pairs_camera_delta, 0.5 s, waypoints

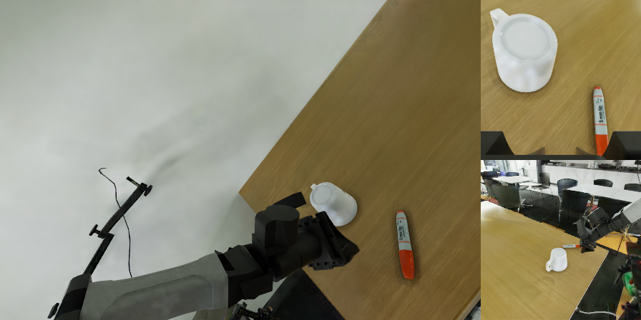R 225 193 479, 83 -13 54, 44 -44 -78, 37. Camera 547, -71 -54 -46

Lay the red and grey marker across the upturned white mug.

position x=+21 y=-26 z=-58 rotation rx=+11.5 ry=-5.5 rz=+3.9 grip=+1
